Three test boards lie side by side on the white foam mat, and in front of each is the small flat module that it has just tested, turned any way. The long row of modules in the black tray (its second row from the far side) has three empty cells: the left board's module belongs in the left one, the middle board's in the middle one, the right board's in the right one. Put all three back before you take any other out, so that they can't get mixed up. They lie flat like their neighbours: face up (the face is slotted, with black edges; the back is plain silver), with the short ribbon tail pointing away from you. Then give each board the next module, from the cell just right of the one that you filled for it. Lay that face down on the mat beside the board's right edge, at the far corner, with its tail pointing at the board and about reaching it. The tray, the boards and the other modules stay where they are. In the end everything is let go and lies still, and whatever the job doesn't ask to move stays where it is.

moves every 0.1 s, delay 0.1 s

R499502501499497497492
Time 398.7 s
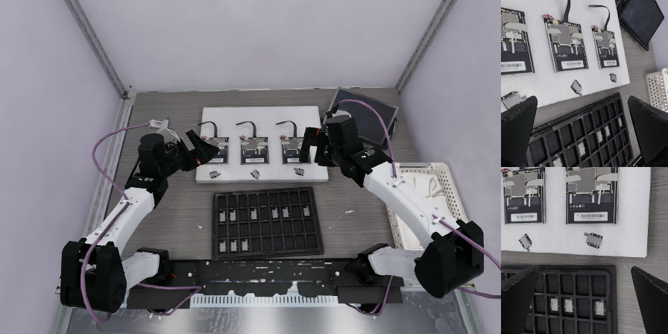C560 R545694377480567571597525504089 L465693378552534578570430485090

R498504502498494495492
R496510504496487489484
R493511508495480484484
R490512511494472479484
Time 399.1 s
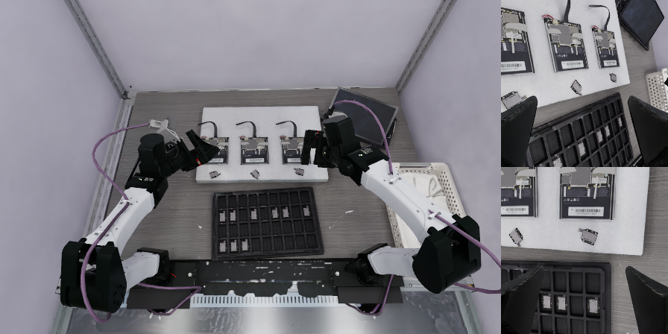C560 R545698376481572567598519508074 L465693378552534578570430485090

R487511514494465476484
R487514513493460475484
R487517510492457475484
R487518507491454476488
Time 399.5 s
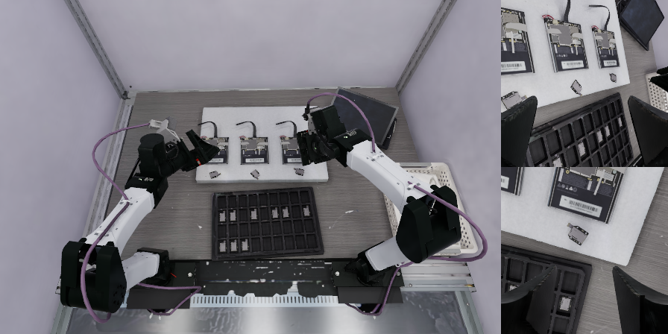C560 R543705381481582554594499535051 L465693378552534578570430485090

R486518505491452478493
R485518504490451481500
R485520503490450482500
R487522501489453485500
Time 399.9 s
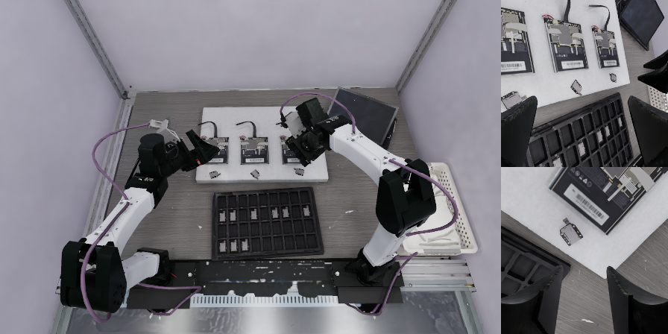C560 R540714384481593533566487574042 L465693378552534578570430485090

R488523499488457488500
R491522496489466491500
R492519496490474494500
R493513494492483497500
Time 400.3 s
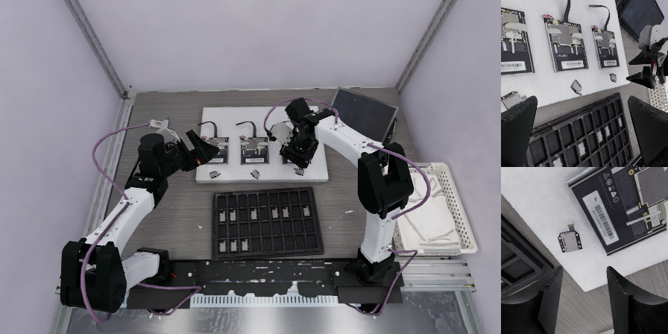C560 R539723385484597517540491591042 L465693378552534578570430485090

R492508495494488499500
R491501496497492500500
R491497498498494501500
R491495498499496501500
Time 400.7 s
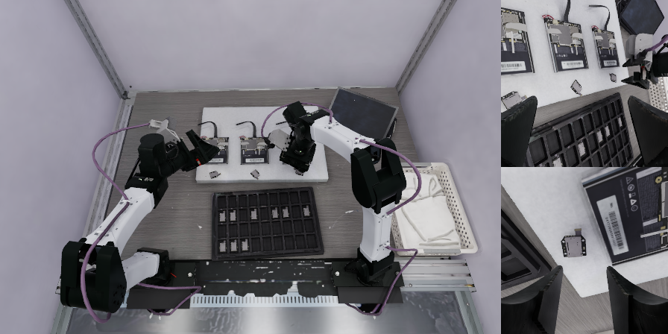C560 R540727383486598510531494595042 L465693378552534578570430485090

R491495499499496501500
R491495498499496501500
R491495498499496501500
R492496498499497501500
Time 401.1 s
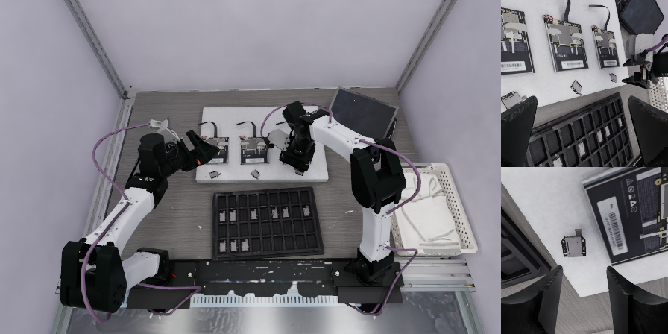C560 R539726384486598510530494595042 L465693378552534578570430485090

R495498498
R499500498
hold
hold
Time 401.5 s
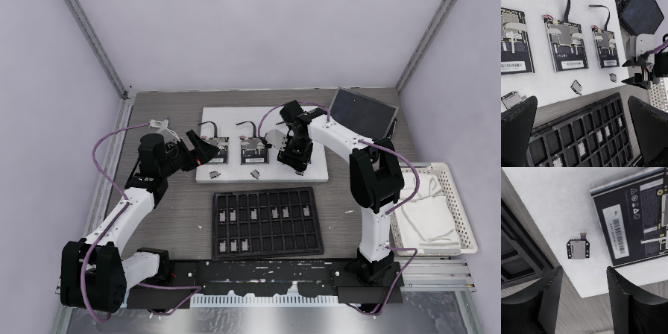C560 R537725383485598509528495596042 L465693378552534578570430485090

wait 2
R500505500499500500500
R499508499498499499500
R499509499
R499510499498499499500
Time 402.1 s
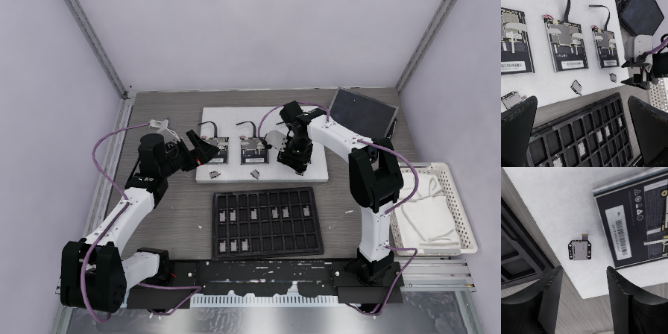C560 R537727383485599507528497596042 L465693378552534578570430485090

R498508499498499499500
R498507499
R498507499498499499500
R498507499
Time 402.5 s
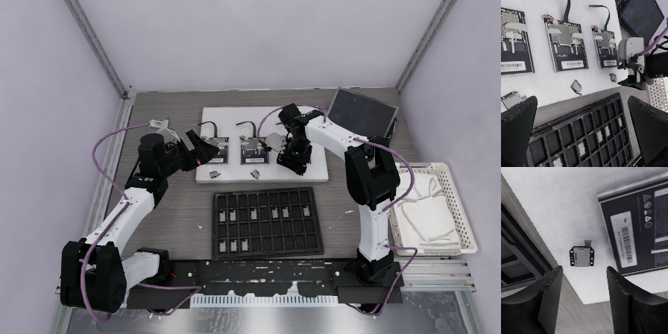C560 R537730382486599505527499596042 L465693378552534578570430485090

R498504500
R499502500
hold
hold
